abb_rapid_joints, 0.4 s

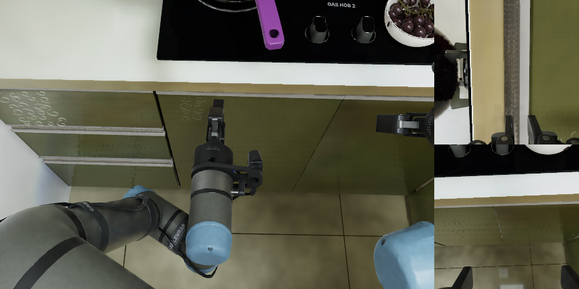R joints -74 -54 -112 -77 83 15, 371 -336 109, 48 0 -88, -2 -100 -1, 87. L joints -121 -110 -135 52 119 82, 480 -21 -48, 98 -4 -21, -21 -2 -98, 18. Camera 61 -30 694, 41 1 -91, 3 -100 0
T_ROB_R: MoveAbsJ [-74.0,-53.8,-112.3,-77.5,83.4,15.1], vmax, fine, tool0;
T_ROB_R: g_MoveTo 87.4;
T_ROB_L: MoveAbsJ [-120.5,-110.1,-135.1,52.3,118.7,82.1], vmax, fine, tool0;
T_ROB_L: g_MoveTo 17.9;

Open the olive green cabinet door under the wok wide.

T_ROB_L: MoveAbsJ [-121.3,-115.7,-133.7,61.5,120.7,85.0], vmax, fine, tool0;
T_ROB_L: g_MoveTo 18.0;
